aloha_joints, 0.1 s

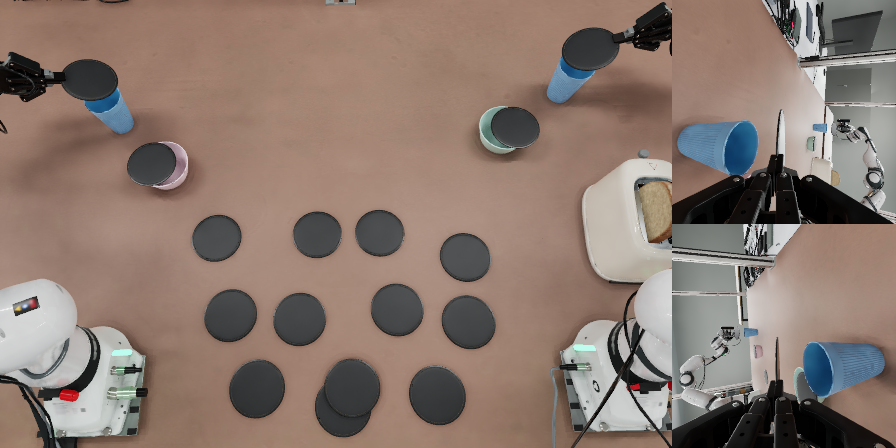R joints -28 55 1 -66 56 79 -39, 662 -601 191, -2 93 -37, 0 -37 -93, 4. L joints 25 32 8 -106 -66 91 51, 582 623 192, 27 -90 -35, 8 -34 94, 4. Camera -90 17 1032, 36 1 -93, -1 -100 -2
[0.440, 0.556, 0.148, -1.848, -1.153, 1.593, 0.897, 0.04, -0.493, 0.967, 0.016, -1.150, 0.971, 1.371, -0.675, 0.04]

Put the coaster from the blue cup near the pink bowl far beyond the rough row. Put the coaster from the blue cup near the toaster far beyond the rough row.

[0.432, 0.530, 0.156, -1.873, -1.136, 1.602, 0.875, 0.00, -0.493, 0.928, 0.013, -1.209, 0.970, 1.385, -0.692, 0.00]
